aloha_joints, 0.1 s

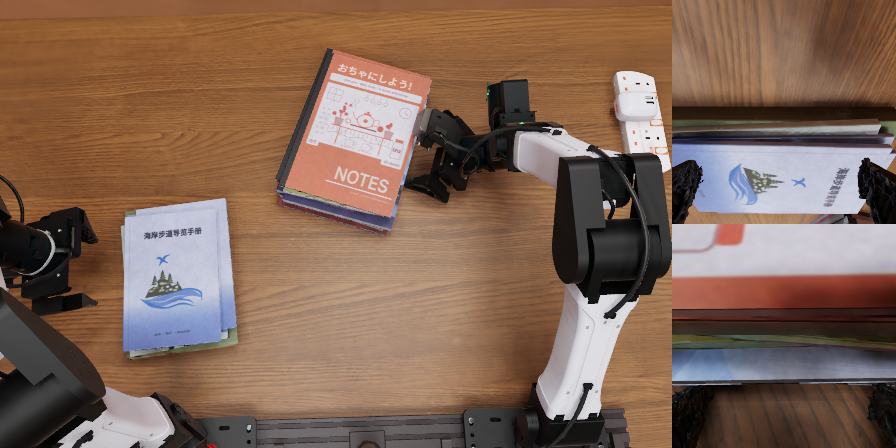R joints 2 128 76 -19 -46 -61, 444 -117 14, 24 72 -65, 95 -31 0, 89. L joints 36 99 71 -69 12 -58, 241 386 101, 2 -24 -97, 99 10 0, 89. Camera 32 35 897, 32 -1 -95, -3 -100 0
[0.630, 1.722, 1.238, -1.212, 0.209, -1.020, 0.99, 0.034, 2.236, 1.328, -0.331, -0.795, -1.069, 0.99]

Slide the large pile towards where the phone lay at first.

[0.630, 1.722, 1.238, -1.212, 0.209, -1.020, 1.00, 0.077, 2.312, 1.456, -0.424, -0.865, -1.143, 1.00]
